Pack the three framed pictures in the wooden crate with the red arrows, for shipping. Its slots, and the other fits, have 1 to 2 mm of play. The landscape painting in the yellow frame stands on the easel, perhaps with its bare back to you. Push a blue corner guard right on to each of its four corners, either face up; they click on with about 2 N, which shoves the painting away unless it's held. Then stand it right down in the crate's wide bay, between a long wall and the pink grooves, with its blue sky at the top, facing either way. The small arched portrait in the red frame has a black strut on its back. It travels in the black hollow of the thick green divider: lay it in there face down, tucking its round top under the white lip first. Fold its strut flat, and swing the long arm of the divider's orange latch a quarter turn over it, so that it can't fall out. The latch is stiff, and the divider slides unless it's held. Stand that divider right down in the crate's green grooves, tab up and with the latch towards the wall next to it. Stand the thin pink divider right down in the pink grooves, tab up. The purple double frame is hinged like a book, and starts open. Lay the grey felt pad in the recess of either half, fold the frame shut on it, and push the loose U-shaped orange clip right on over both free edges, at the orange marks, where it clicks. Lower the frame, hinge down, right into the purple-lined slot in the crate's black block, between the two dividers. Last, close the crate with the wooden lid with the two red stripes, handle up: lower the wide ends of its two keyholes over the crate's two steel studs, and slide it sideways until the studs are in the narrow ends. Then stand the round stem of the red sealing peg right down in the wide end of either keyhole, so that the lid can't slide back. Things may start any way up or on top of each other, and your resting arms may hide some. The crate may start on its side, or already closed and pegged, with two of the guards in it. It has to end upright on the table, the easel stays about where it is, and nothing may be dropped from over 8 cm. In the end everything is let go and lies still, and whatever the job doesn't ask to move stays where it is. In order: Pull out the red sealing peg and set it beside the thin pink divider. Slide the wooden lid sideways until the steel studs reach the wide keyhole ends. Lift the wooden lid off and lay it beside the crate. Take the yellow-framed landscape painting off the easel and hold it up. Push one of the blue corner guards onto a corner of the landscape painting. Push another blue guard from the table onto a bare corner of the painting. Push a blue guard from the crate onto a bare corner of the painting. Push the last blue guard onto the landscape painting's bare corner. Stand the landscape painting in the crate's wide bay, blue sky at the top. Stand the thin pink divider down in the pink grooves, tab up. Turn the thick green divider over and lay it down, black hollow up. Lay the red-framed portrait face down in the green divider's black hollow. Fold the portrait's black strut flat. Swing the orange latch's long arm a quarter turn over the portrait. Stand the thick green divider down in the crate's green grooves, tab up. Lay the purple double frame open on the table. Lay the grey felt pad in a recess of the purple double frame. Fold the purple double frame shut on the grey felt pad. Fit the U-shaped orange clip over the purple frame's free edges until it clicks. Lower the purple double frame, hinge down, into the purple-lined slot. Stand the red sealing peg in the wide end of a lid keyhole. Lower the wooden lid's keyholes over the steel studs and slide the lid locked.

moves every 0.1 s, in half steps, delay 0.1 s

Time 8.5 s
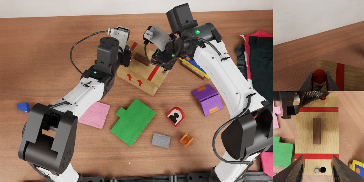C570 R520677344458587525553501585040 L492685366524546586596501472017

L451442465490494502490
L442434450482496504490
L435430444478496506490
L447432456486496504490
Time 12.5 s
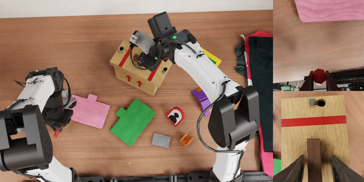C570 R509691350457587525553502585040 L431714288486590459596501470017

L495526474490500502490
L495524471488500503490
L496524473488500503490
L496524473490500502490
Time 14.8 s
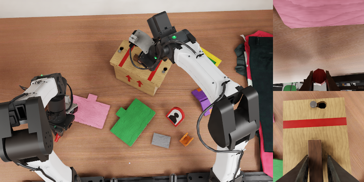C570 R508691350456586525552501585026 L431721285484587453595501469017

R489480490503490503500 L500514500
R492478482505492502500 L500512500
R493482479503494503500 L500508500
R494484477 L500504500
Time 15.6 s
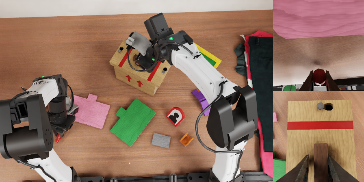C570 R506692349456587524549501587026 L431723285484587453595501469019

R497498479 L500502500500500500513
R497498479
R497498479
R497498479
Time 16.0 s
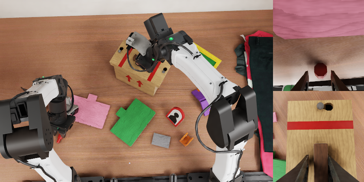C570 R506692349456587524549501587026 L430724285484587453595501469031

R498498481 L501490517507500501500
R500498485 L504480533514500502500
R500498491 L506466537514500502500
R502498495 L506452541514500502500
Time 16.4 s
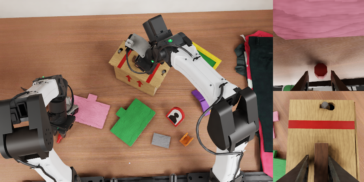C570 R505692347456587524549501587026 L430723285484587453595501469031

R503498497 L506434537513500500500
R501496497 L505428535513498500500
L504438533513498500500
L505446531513498500500
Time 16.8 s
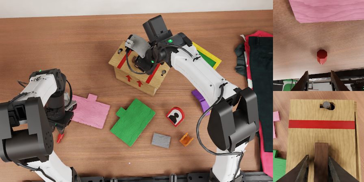C570 R505692346456587523548502587026 L430715287483587453595502470031

R501496502 L506450523511500499500
R501496502 L507452521513500499500
L507456521513500500500
R502498504 L507460521513500499500
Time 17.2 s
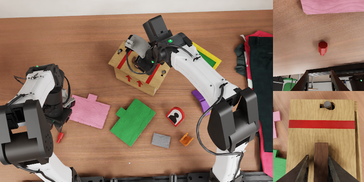C570 R505692346456587523548502588026 L430711288483586452595502470031

R502496504 L509464515508500498500
R501496502 L510466511506500499500
R502498504 L510468507505500497500
R502498504 L510470508505500497500
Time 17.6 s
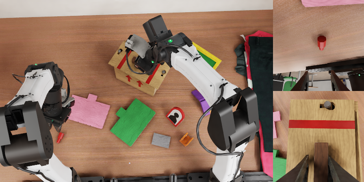C570 R505692346456587522548502588026 L430708287484585450595501470031

L509474514508500498500
L508476516511500499500
L508478516513500499500
L508480516513500499500
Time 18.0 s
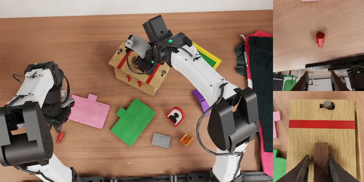C570 R505692346456587522548502588026 L430707286484584449595500470031

L508480516513500499500
L508480516511500499500
L507482515509500500500
L506490508
L503496503
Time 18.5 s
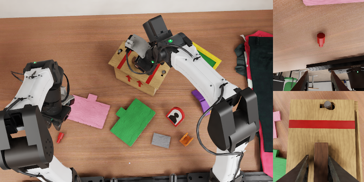C570 R505692346456587522548502588026 L431705288483586453595502469031

hold
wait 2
R497498503
R495498509
R495498509
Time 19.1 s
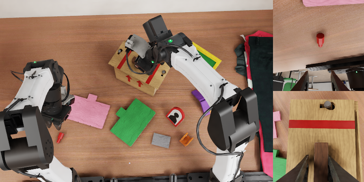C570 R505692346456587522548502588026 L431705288484587453595502470031

R496496511
R497496508
R500494504
R499494503
R498494505
R497494503
R497494503
R500494504
R500494504
R500494504
R497494503
R497494503
R499494503
R500494504
R500496504
R499494503
R499496503503500501474
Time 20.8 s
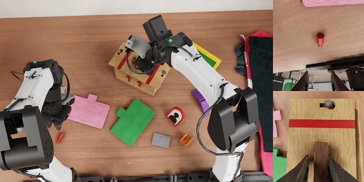C570 R505692346456587522548503588026 L431705288484587453595502470031

R499496503503500501474
R499496503502500499484
R499498503502500499484
R500498504502500499484
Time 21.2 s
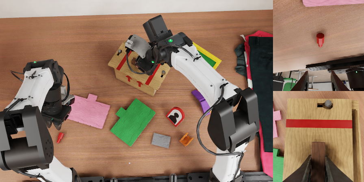C570 R505691346456587522548502588018 L431705288484587453595502470032

R500498504
R499498503
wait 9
R504502505
R508504507498502501490
R508506507
R505506506
R504506505
R503504505499498503490
R503502505
R496500502499494503490
R493498499501492502490
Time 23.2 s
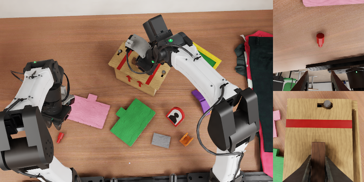C570 R506691346457587522549502587018 L431705288484587453595502470032

R491498500501492502490
R492500502501494502490
R492500502502494504490
R492500502502494504490
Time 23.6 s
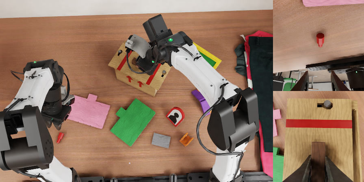C570 R506691345457588521548502588018 L431705288484587453595502470032

R492500502
R492500502502496504490
R492500502
R492500502
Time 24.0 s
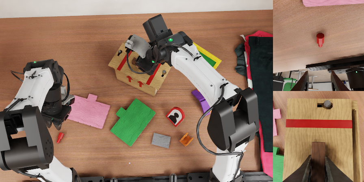C570 R506691346457588522547501588018 L431705288484587453595502470032

R494500501
R496500500
R496500500
hold
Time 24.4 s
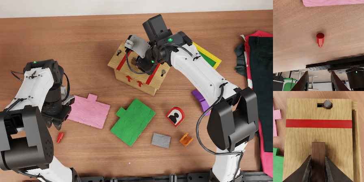C570 R505691346456587521546502589018 L431705288484587453595502470032

hold
hold
R500498500498500501514
R500498500498500501508
R501500502500498500505
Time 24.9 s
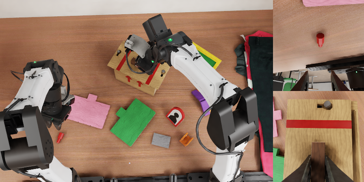C570 R504690346454586522546502589023 L431705288484587453595502470032

R511518495497500495500
R512524492497498493500
R512524492495498494500
R512524492495498494500
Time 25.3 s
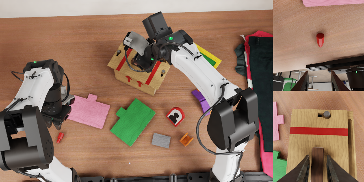C570 R503688347452585523544501590025 L431705288484587453595502470032

R512522492495500494500
R510522493495500494500
R509518496496502495500
R506512499
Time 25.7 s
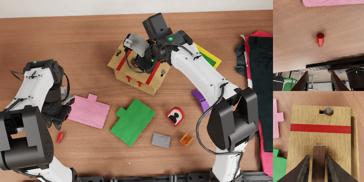C570 R504690346453586521543501590025 L431705288484587453595502470032

R504510500
R503506501
R503506501
R503504501
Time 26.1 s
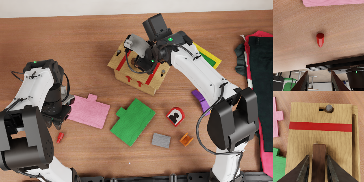C570 R504690346454586521543501590025 L431705288484587453595502470032

R501504502
hold
hold
hold
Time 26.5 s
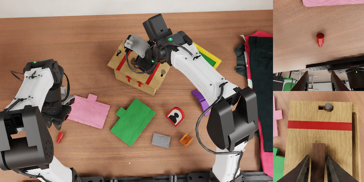C570 R505691346454587521544501590025 L431705288484587453595502470032

hold
hold
R500498500500500500476
R500498500500500500476
R498498501500500500484
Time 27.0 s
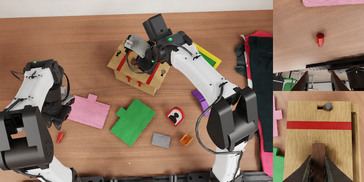C570 R505691346454587521544502590018 L431705288484587453595502470032

R500498500500500500484
R498498501500500500484
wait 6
R500484500503500503490
R500468500506500504490
R500466500508500503490
R500464500509500505490
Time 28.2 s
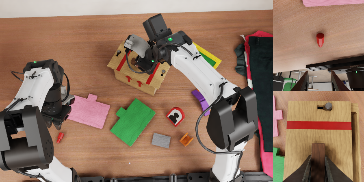C570 R505691346455587520544502590018 L431705288484587453595502470032

R500460500509500505490
R500454500511500504490
R500450500511500506490
R500446500512500508490
R500442500512500508490
R500440500514500507490
R500446500512500508490
R500452500511500506490
R500458500510500507490
R500458500510500507490
R500458500510500507490
R500458500510500507490
R500458500510500507490
R500458500509500505490
R500460500509500505490
R498462501509500505490
R496464502510498507490
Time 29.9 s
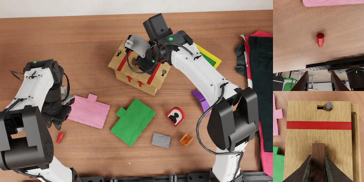C570 R505690345455587521544501590018 L431705288484587453595502470032

R495472503507498506490
R495484503504498505490
R495496503
R495500503
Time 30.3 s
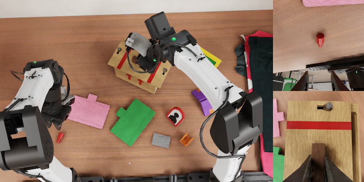C570 R505686345454586524544499590018 L431705288484587453595502470032

R494500501
R496502500
hold
hold
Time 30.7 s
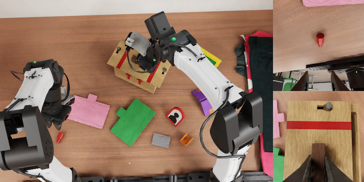C570 R505686346453585524544499590018 L431705288484587453595502470032

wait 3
R500518500497500497490
R499530503494500496490
R499532503494500496490
R499534503491500495490
R499538503491500495490
R499542503491500495490
R499548503490500493490
R499550503489500494490
R499554503488500492490
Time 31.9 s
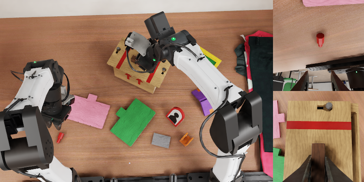C570 R505686346453585523544499590018 L431705288484587453595502470032

R499552503489500494490
R501548502490500493490
R500530500494500496490
R500520500
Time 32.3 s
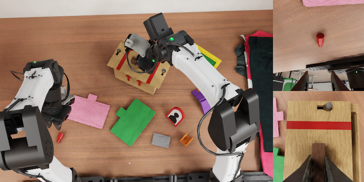C570 R505689346454586522544501590018 L431705288484587453595502470032

R500520500
R501520502
R501520502
R501520502
R501520502
R500520500
R499520503
R499516503
R497508503
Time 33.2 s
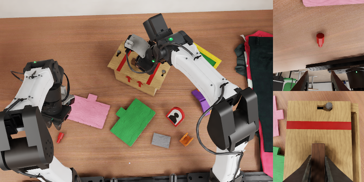C570 R505690345455587520544502590018 L431705288484587453595502470032

R499504503
R499504503
R501504502
R501506502
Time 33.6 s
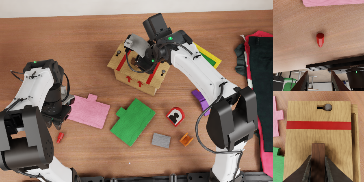C570 R504690346454587520544502590018 L431705288484587453595502470032

R503514497
R503512497
R503514497
R503512497
R503512497
R495504498502500499509
R486494498503498501500
R486496498
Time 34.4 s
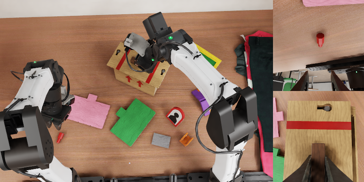C570 R504690346454586521544502590018 L431705288484587453595502470032

R489496501
R494500501
R498504501500500500500
R503510501499502498500
R502512499
R501512497
R501512497
R501512497
R501512497
R501512497
R501512497
R500510496
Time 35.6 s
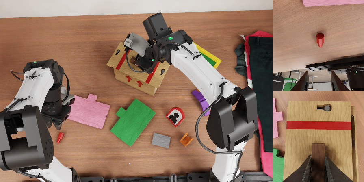C570 R504690347454586521544501590018 L431705288484587453595502470032

R500508496
R503506497
R503504497
hold
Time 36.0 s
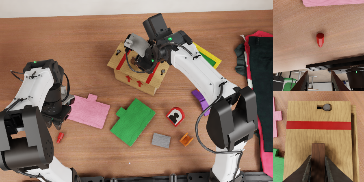C570 R504691347454586521544501590018 L431705288484587453595502470032

hold
R506500493
R508498488
R508498488
R507498486
R507498486
R507496486
